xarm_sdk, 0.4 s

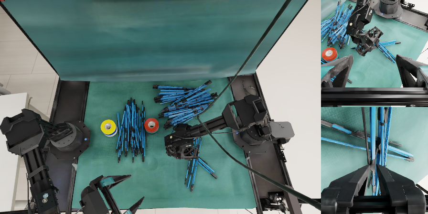R -116 -129 47, -16 -50 -85, -25 -81 53, 5. L -258 96 365, 49 -76 -43, -84 -55 1, 70. Camera -287 19 980, 43 -2 -90, -4 -100 0
right.set_servo_cartesian([-116.4, -129.2, 46.6, 148.2, 0.2, -17.2])
right.set_gripper_position(65)
left.set_servo_cartesian([-258.3, 96.1, 365.1, 178.3, -64.2, -55.4])
left.set_gripper_position(848)

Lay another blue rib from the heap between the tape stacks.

right.set_servo_cartesian([-117.9, -124.0, 87.5, 149.8, 0.6, -17.6])
right.set_gripper_position(0)
left.set_servo_cartesian([-258.5, 95.9, 365.0, 178.5, -64.2, -55.6])
left.set_gripper_position(850)
